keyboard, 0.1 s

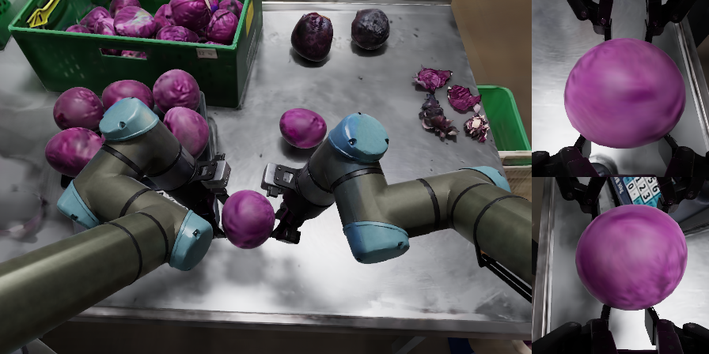R 3 730 373, -38 93 6, 16 0 99, 38. L -106 736 391, 38 92 -5, -14 0 -99, 71. Camera 859, -3 83 56, 100 3 0

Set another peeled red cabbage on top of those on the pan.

R> a4 r4 w3 L> a4 r4 w3 x1
